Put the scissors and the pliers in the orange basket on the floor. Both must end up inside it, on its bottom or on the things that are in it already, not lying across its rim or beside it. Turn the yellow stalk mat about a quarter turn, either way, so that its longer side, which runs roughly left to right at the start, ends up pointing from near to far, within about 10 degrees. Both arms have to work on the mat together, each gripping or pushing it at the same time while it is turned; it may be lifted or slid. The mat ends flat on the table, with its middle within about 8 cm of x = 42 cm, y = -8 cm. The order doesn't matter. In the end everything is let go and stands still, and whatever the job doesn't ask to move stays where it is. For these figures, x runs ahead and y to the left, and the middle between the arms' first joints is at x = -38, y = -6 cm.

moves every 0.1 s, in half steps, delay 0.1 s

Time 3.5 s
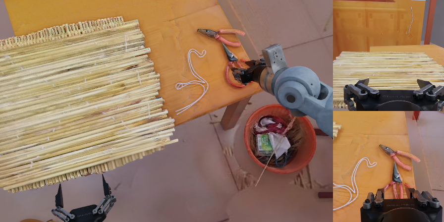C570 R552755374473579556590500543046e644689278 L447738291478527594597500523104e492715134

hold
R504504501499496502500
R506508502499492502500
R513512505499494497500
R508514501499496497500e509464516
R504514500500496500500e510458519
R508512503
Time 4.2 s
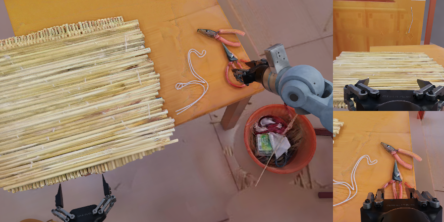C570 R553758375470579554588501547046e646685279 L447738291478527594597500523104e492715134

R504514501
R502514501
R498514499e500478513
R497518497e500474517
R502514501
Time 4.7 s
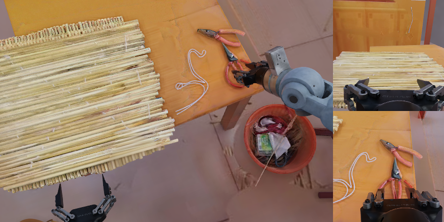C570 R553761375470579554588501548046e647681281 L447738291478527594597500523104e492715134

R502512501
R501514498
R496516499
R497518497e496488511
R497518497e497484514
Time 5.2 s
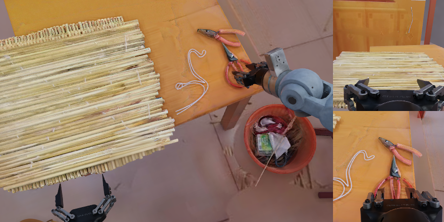C570 R554764375470579554588501548046e647680282 L447738291478527594597500523104e492715134

R502514501
R500514500
R501518498
R500500500
R500500500500500500500
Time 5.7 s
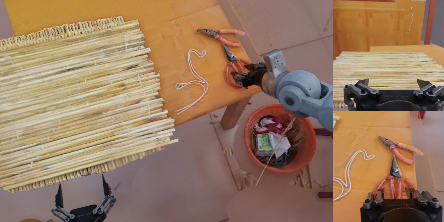C570 R553765376469578555588501548046e646678284 L447738291478527594597500523104e492715134

hold
hold
R501504498500500500460
R501504498500500500460
R501502498500500500464
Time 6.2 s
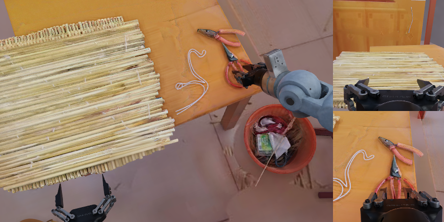C570 R553765376469578555588501548027e646678284 L447738291478527594597500523104e492715134

R501502498500500500481
R501502498500500500481
R501502498500500500481
R501486496
R502472494
R502444490
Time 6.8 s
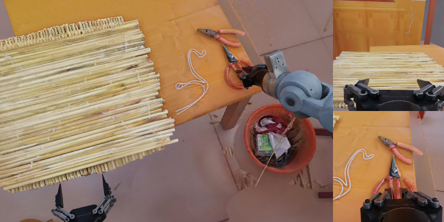C570 R554765375470578554588501547019e647677283 L447738291478527594597500523104e492715134

R499420487
R496440492
R490472498e503484503
R494492500e498490506
R496490505
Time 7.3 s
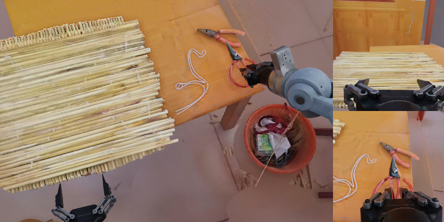C570 R555756373470578554588501548019e650673282 L447738291478527594597500523104e492715134

R496490505
R495492502
R495494502
R497494503
hold
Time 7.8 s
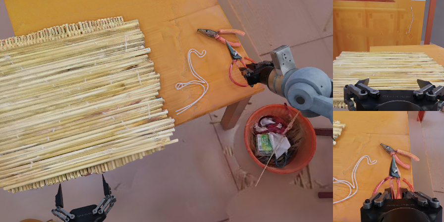C570 R554755373469578555588501548019e650672282 L447738291478527594597500523104e492715134

hold
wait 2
R520500482498504499490
R537500463497510501490
R564502436497518503490
R573502418494522504490
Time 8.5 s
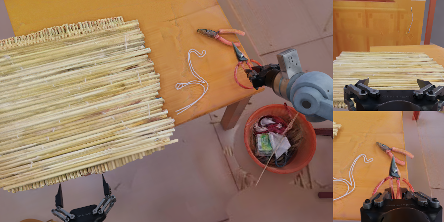C570 R560754369472578556591502542019e654669278 L447738291478527594597500523104e492715134

R580502410495522502490
R576502409495522502490
R578520410492524504490
R579534414492526505490
R572562433492532505490
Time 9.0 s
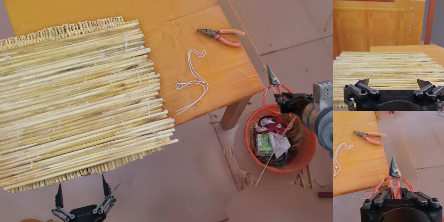C570 R580755350481579559598508520019e664656266 L447738291478527594597500523104e492715134

R561582450490534503490
R540604472490534505490
R533616493492534505490
R523622508492532504490
R520622516493530502490
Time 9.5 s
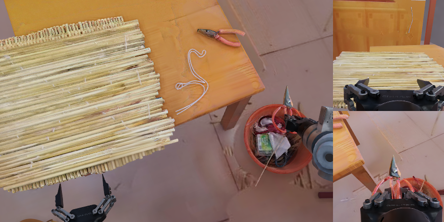C570 R591777343494582557598514490019e662663267 L447738291478527594597500523104e492715134

R515620523495530502490e460606511
R518622521495530502490e457606501
R520622522494530504490
R520620522492530504490
R521618525495530502490
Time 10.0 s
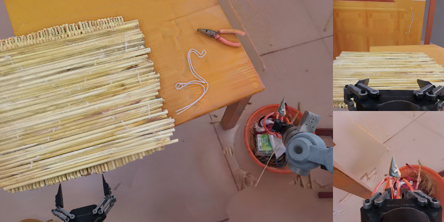C570 R592803347504585553593517467019e652685271 L447738291478527594597500523104e492715134

R518618526495530502490
R520620520496528500490
R519620518496524500490e420586485
R517606511498514499490e428572482
R522594499499506497490
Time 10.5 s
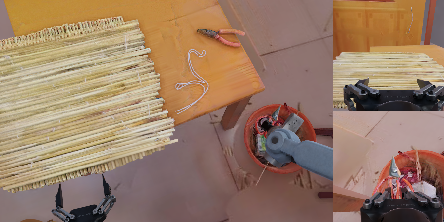C570 R592834353512587548581519445019e633707271 L447738291478527594597500523104e492715134

R521570495
R515550495
R510524502
R506508500
hold
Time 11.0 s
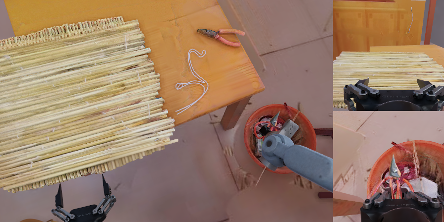C570 R595847353514587547580518443019e623715270 L447738291478527594597500523104e492715134

hold
hold
R501506503
R502510505
R504512506
R504514506
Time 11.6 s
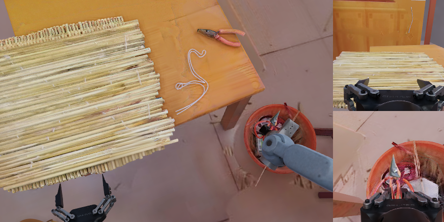C570 R595848354514587547580518443019e622715270 L447738291478527594597500523104e492715134

R504514506
R504514506
R505514504
R504516501
R502516501
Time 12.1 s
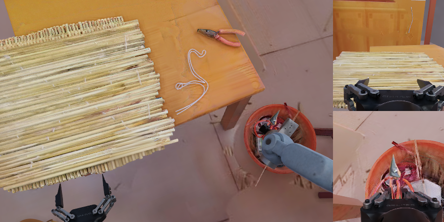C570 R596851355514587547580518443019e619717271 L447738291478527594597500523104e492715134

R502516501
R503514499
R503514499
R503516499
R501516498
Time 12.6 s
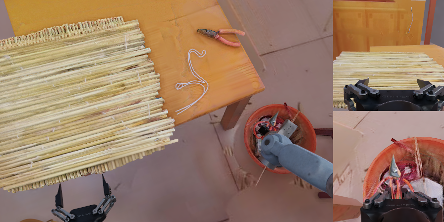C570 R596854355514587547580518443019e615718271 L447738291478527594597500523104e492715134

R503514499
R503516499
R502516501
R503516499
R504514500
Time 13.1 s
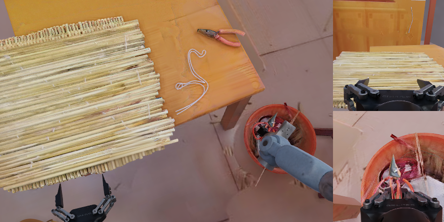C570 R596858355514587547580518443019e610720271 L447738291478527594597500523104e492715134

R503514499
R503516497
R500500500
R500500500500500500490
hold
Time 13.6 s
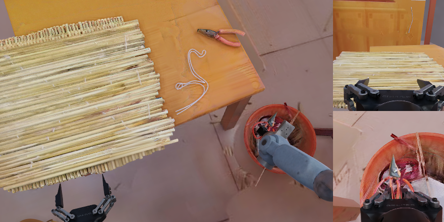C570 R596859357514587548581518443019e607721272 L447738291478527594597500523104e492715134

R501504496
R501502496500500500517
R501502496500500500517
R501502496500500500515
R501502496500500500505
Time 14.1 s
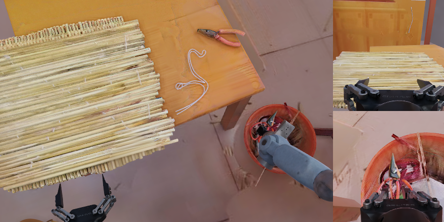C570 R596859357514587548581518444031e607721272 L447738291478527594597500523104e492715134

R501502496
hold
hold
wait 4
R501476498
R501450496
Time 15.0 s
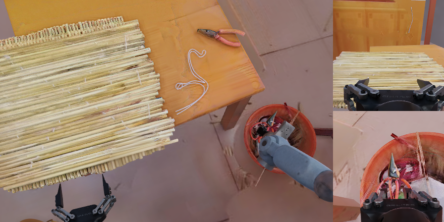C570 R596859356514587548581518444034e609720271 L447738291478527594597500523104e492715134

R498416495
R483396489
R473390486501486503500
R466392483503472503500e592444481
R468398477504464501505e587440479
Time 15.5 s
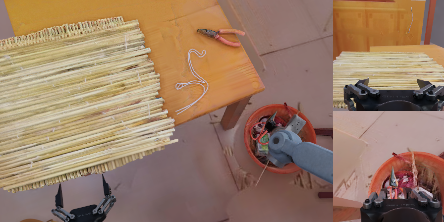C570 R598837355513586549583517448034e632709270 L447738291478527594597500523104e492715134

R471400474504464500505
R468398477504462500506
R469398476503460499500
R473398475504460500505
R473398475504460500500
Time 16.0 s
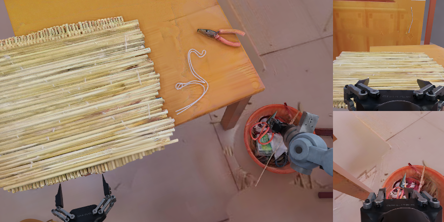C570 R593811351498584555596517478041e651690267 L447738291478527594597500523104e492715134

R474402473503460499500e549420484
R473400475505462498500e543420482
R476396478505462498505
R475398476504462500500
R479396482505462498506
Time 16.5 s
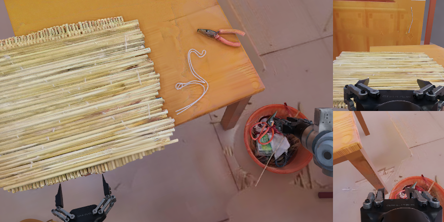C570 R589786345480582554598516512046e662668264 L447738291478527594597500523104e492715134

R477396483505462498500
R476402491505462498500
R475408497507462498500
R473420509507462498505
R471430515505464498505
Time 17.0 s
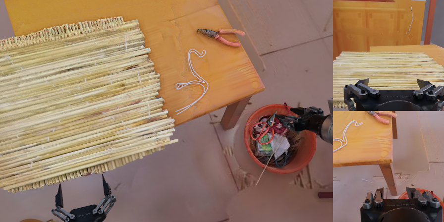C570 R583762341464580548588513545050e666648261 L447738291478527594597500523104e492715134

R463436537505464498500
R457440559508464496500
R447456585509468499500
R441472597507470498500
R442488606507474498500
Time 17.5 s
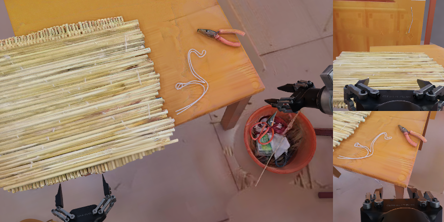C570 R571750352451579536568508573054e664653264 L447738291478527594597500523104e492715134

R444494611506478500500
R446504610504478500500
R446506610504478500500
R447506608503478499500
R447504608503478499500
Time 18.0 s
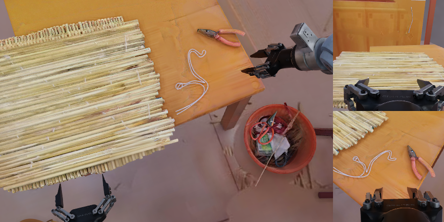C570 R555751375444579526548504588054e648675282 L447738291478527594597500523104e492715134

R448508611505478498500
R451514610505476498500
R462526592503484497500
R475534580503492497500
R489534553501496498500
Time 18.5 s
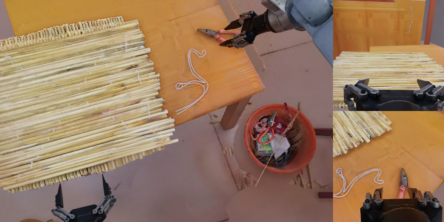C570 R541753396440578517529501596054e623679301 L447738291478527594597500523104e492715134

R492526538499498497500
R504514523
R502504511
R504500506
hold
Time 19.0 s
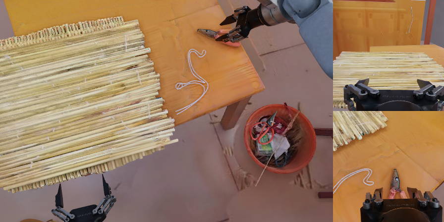C570 R539759404441579516526500597054e608678307 L447738291478527594597500523104e492715134

R497498501
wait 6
R499506502502494501500
R501510503501490503500
R507512505499492502500
R512514507
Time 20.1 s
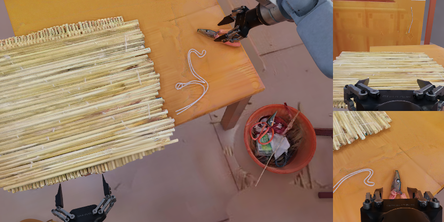C570 R537760404439578513521500598054e605678308 L447738291478527594597500523104e492715134

R509516505
R506516500500498500500
R504516500
R506516502
R506514502
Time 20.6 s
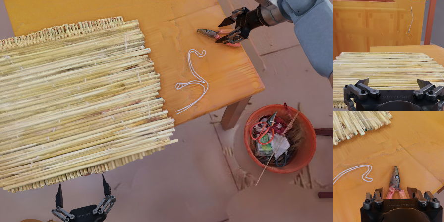C570 R538763404439578512519500598054e599678309 L447738291478527594597500523104e492715134

R504514500
R504514500
R504514500
R504516500
R500500500
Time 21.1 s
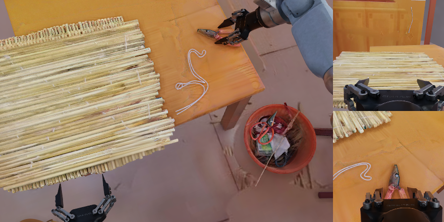C570 R538765405438578512519500598055e596679310 L447738291478527594597500523104e492715134

R500500500500500500500
hold
R503504499
R503502499500500500460
R503502499500500500460
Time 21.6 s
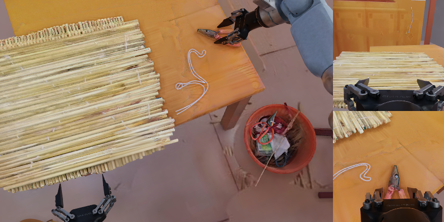C570 R538765405438578512519499598050e595679310 L447738291478527594597500523104e492715134

R504502500500500500460
R504502500500500500465
R504502500500500500465
R504502500500500500464
R503488497
R503472497
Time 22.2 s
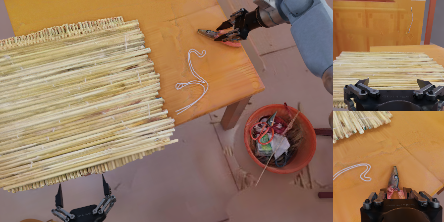C570 R538765405438578512519499598036e596678310 L447738291478527594597500523104e492715134

R500444489
R490422481
R488442485
R480472490
R482490498
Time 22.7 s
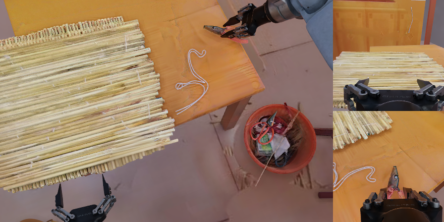C570 R541755402439578512519499598036e610676307 L447738291478527594597500523104e492715134

R491494501
R495494502
R493494502
R493494502
R495494502
R496494500
R496496500
hold
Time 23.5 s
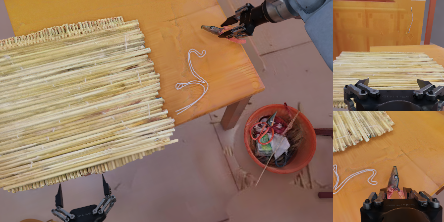C570 R539755402438578512519499598036e611676307 L447738291478527594597500523104e492715134

hold
hold
R521498489498508499490
R542498477498516499490
R575504453497522497490
R583504437496526499490
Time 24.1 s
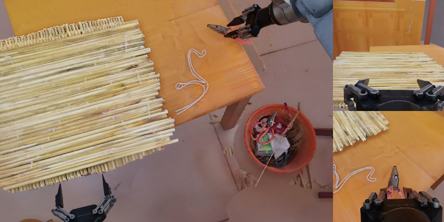C570 R546753401440578518528500596036e621676303 L447738291478527594597500523104e492715134

R586502429496526499490
R584502429497526497490
R584502429497528497490
R586502427496528499490
R588512428495528496490
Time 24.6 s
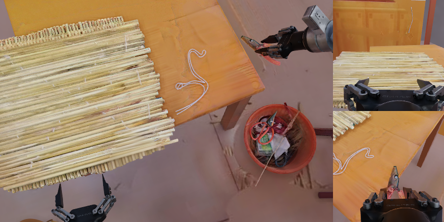C570 R569753387448579532553501585036e648673284 L447738291478527594597500523104e492715134

R588522430495530496490
R583538432495532496490
R580550434495534496490
R570564438495534496490
R566572443495532496490
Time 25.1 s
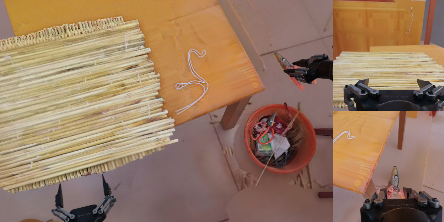C570 R591760373461581544577502564036e662662268 L447738291478527594597500523104e492715134

R555586448494532498490
R554596452493534495490
R544606456493534495490
R536608460494532498490
R540610461494532498490
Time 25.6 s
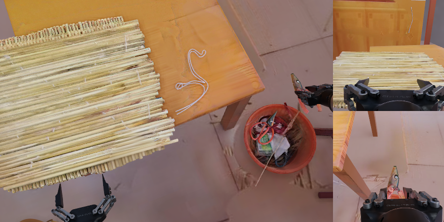C570 R604778365477583551592501540036e663663265 L447738291478527594597500523104e492715134

R547608464495532496490
R543608465495532496490
R545608465495534496490e478578483
R545608463495534496490e475582480
R547606464496534499490
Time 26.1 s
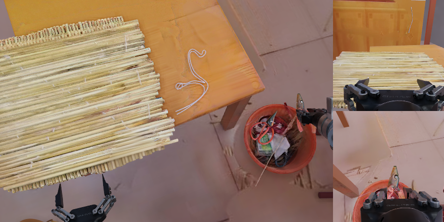C570 R613806357495585553600501508036e658680264 L447738291478527594597500523104e492715134

R549606467497534497490
R550606469495534496490
R542608473495528496490
R540606479497524497490
R528596487499514497490e441572487
